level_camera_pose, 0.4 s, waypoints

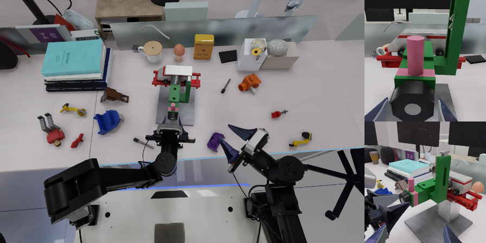R 141 545 192, -74 0 67, 67 4 74, 53. L -27 629 273, 7 1 100, 100 0 -7, 46. Camera 793, 1 92 39, 100 -1 0
R535636298426500567567504574053 L493657318507501600600500493046

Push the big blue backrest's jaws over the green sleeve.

R535636298426500567567504574054 L492657312506501600600500494046
